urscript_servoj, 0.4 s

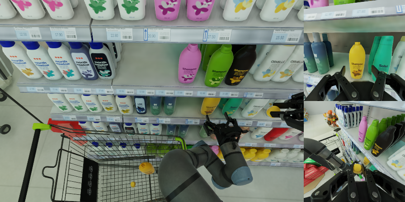R joints -102 -91 -138 -24 132 -66, 420 -345 142, 35 61 -71, 87 -50 0, 32. L joints -142 -191 -44 35 150 -19, 568 -267 -180, 97 16 -17, 17 -99 3, 88. Camera 132 4 656, 51 4 -86, 5 -100 -2
servoj([-1.7725, -1.5891, -2.4078, -0.4145, 2.3069, -1.1466]) # right
rq_move(163) # right
servoj([-2.4837, -3.3413, -0.7626, 0.6150, 2.6233, -0.3340]) # left
rq_move(0) # left

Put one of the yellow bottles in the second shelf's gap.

servoj([-1.7467, -1.6063, -2.4807, -0.3061, 2.2986, -1.1145]) # right
rq_move(255) # right
servoj([-2.4022, -3.3714, -0.6953, 0.6408, 2.4948, -0.2589]) # left
rq_move(1) # left
